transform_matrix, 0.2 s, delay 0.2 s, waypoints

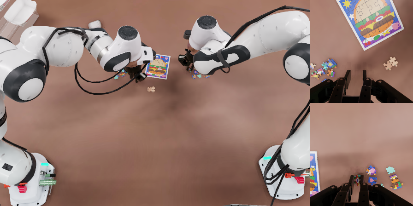R 452 -171 26, 1 6 -100, -15 -99 -6, 17. L 402 90 38, -3 -1 -100, -65 -76 3, 25. Camera -187 17 1302, 34 -1 -94, -3 -100 0
right matrix: 0.989 -0.147 0.005 0.452 -0.147 -0.987 0.063 -0.171 -0.004 -0.063 -0.998 0.026; gripper: 0.017
left matrix: 0.763 -0.646 -0.034 0.402 -0.646 -0.763 -0.008 0.090 -0.021 0.028 -0.999 0.038; gripper: 0.025

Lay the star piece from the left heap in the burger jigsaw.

right matrix: 0.990 -0.139 0.006 0.452 -0.139 -0.988 0.060 -0.171 -0.002 -0.060 -0.998 0.026
left matrix: 0.407 -0.913 0.003 0.421 -0.913 -0.407 0.001 0.169 0.001 -0.003 -1.000 0.036; gripper: 0.026
